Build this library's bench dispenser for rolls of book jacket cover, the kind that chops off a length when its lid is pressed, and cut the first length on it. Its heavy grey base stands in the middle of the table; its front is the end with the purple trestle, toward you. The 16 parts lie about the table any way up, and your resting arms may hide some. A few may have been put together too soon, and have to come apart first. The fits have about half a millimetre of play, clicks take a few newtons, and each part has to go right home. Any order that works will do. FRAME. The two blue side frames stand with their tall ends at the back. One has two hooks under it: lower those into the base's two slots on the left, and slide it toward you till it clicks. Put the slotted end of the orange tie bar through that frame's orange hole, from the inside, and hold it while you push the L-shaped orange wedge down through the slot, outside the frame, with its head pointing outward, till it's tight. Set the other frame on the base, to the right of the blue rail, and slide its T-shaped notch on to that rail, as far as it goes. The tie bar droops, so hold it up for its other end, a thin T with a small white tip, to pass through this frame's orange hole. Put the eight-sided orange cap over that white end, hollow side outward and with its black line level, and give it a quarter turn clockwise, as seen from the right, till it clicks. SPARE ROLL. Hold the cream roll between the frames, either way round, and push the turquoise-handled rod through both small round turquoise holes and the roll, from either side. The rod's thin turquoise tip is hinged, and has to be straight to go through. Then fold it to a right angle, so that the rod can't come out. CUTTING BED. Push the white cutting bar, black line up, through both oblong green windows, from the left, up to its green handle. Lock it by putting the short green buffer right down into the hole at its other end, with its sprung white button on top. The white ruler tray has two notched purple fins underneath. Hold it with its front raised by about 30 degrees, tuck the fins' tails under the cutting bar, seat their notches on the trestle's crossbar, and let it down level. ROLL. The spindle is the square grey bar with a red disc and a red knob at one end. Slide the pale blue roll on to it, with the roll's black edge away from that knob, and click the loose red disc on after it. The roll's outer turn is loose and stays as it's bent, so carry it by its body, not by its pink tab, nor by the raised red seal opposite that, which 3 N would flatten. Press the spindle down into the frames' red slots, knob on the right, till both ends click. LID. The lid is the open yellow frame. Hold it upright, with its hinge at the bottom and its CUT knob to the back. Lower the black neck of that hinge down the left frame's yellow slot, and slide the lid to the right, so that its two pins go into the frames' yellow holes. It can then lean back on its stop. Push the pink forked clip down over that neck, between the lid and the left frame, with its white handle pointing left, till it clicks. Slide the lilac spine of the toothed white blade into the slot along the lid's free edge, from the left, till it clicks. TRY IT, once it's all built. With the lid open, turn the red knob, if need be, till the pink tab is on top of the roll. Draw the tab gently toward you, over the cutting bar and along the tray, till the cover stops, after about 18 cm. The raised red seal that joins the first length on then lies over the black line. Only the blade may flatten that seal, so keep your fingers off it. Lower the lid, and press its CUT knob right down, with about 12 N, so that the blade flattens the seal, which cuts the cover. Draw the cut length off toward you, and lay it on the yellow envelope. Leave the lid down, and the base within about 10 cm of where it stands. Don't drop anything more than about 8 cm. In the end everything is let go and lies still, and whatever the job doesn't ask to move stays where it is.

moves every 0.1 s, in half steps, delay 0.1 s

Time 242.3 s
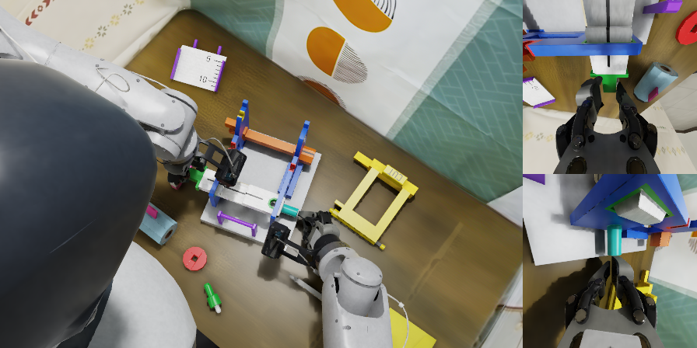C571 R527775326474565572528434570002e538711204 L465758342501600502464503407022e395662361

L508502497
L508502497
L508502497
L508502497
L508502497
L508502497
L508502497
L508502497
L508502497
L508502497
L508502497
L508502497
L508502497
L504502499
L502502499
L500502500
L497502500
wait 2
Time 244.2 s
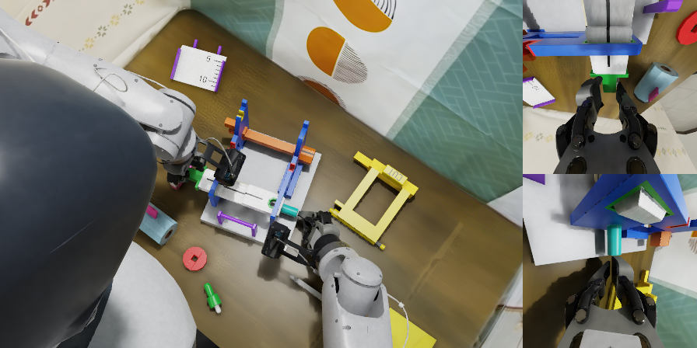C571 R527775326474565572528434570002e538711204 L465758342502600502464503407022e395662361

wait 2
L503502498
L508502497497500500490
L509502496
L514502495
L512502496
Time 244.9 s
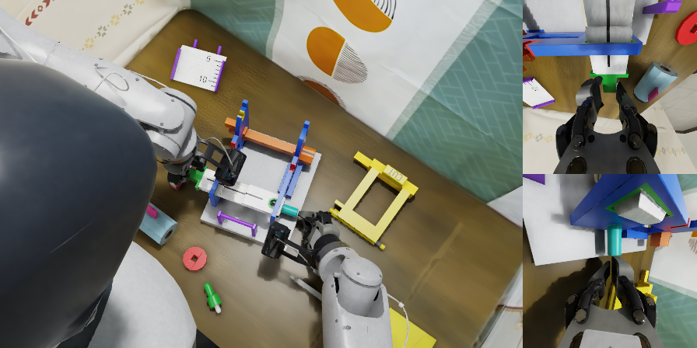C571 R527775326474565572528434570002e538711204 L465758342501600502464502407022e395662361

L512502496
L512502496
L512502496
L512502496
L512502496
L512502496
L512502496
L512502496
L512502496
L512502496
L512502496
L512502496
L506502498501500494490
L502500499
L503502498
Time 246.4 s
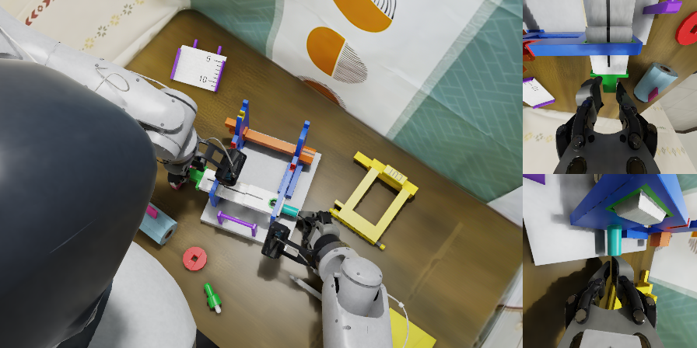C571 R527775326474565572528434570002e538711204 L465758342502600502464503407022e395662361

L504502495
L504504495
L504506495
L505506496
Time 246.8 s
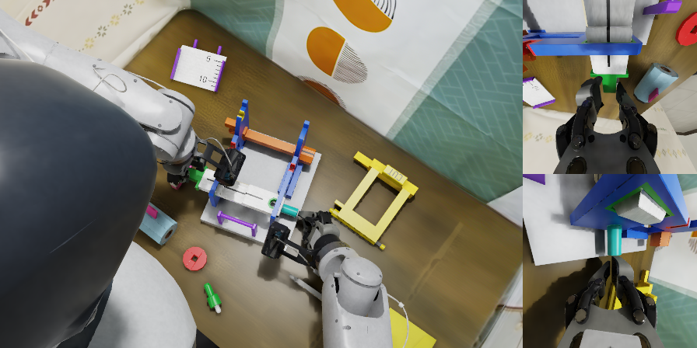C571 R527775326474565572528434570002e538711204 L465758342503600502464503407022e395662361

L506506498
L507506500
L507504500
L507504500
L507502500
L509502498
L508504497
L508504497
L508504497
L508504497
L508504497
L508504497
L508504497
L508504497
L508504497
L508504497
L508504497
L508504497
L508504497
L508504497
L503504498
L502504499
L499504498
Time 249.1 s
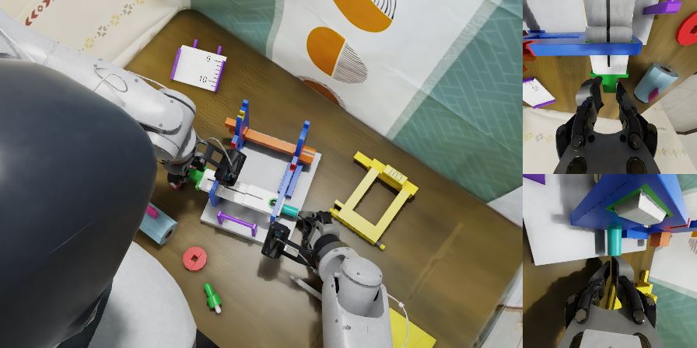C571 R527775326474565572528434570002e538711204 L465758342502600502464503407022e395662361

L497504500
L497504500
L497504500
L497504500
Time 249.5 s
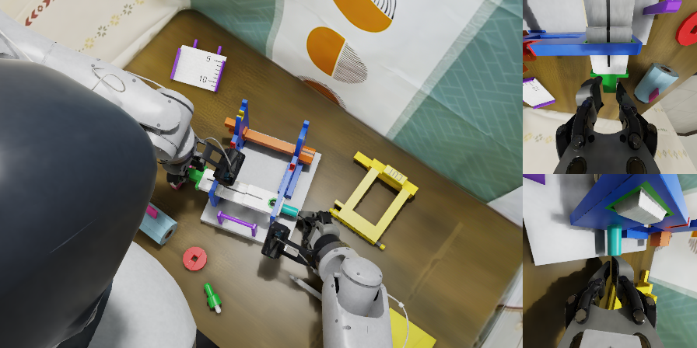C571 R527775326474565572528434570002e538711204 L465758342503600502464503407022e394662361

L499504498
L499504498
L497504500
L499504498
L499504498
L497504500
L499504498
L499504498
L497504500
L499504498
L503504498
L506504495
L508504494
L512504493
L512504493
L511504494
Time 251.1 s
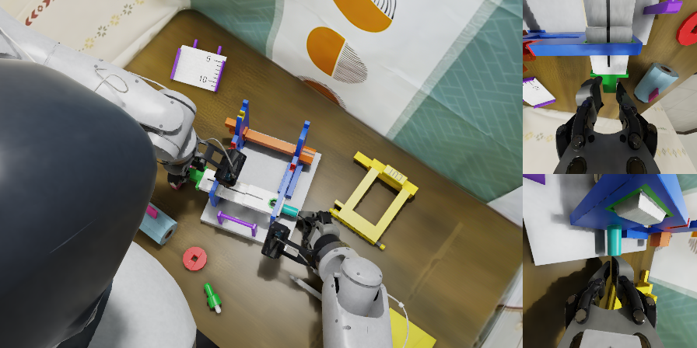C571 R527775326474565572528434570002e538711204 L465758342502600503464503407022e395662361

L511504494
L511504494
L511504494
L511504494
L511504494
L511504494
L511504494
L511504494
L511504494
L511504494
L511504494
L505508494
L500510493501500494490
L501510494
L502510496
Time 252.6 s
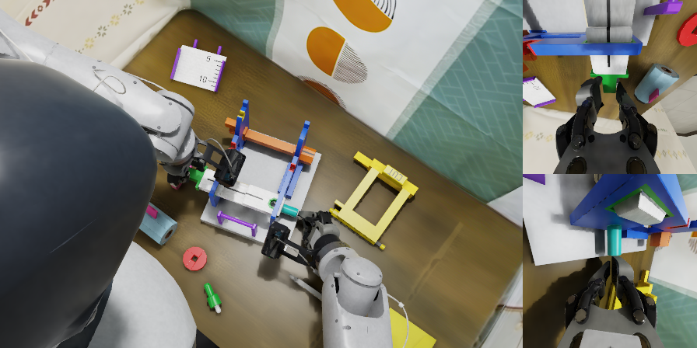C571 R527775326474565572528434570002e538711204 L465759342504600504464505407022e394662361

L502510496
L503508498
L504508499
L504506499
L505504496
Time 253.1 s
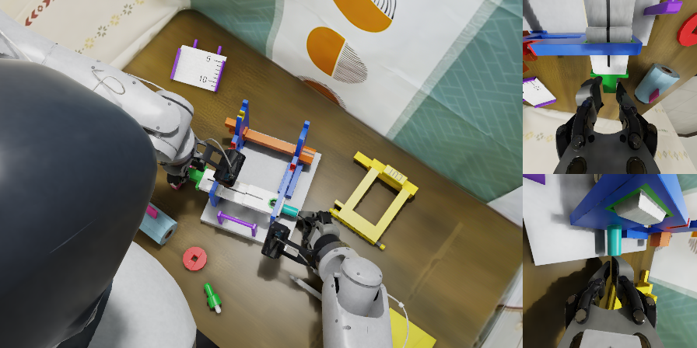C571 R527775326474565572528434570002e538711204 L465759342504600503464505407022e394662361

L505504496
L505504494
L504504492
L504506492
L505506494
L506506495
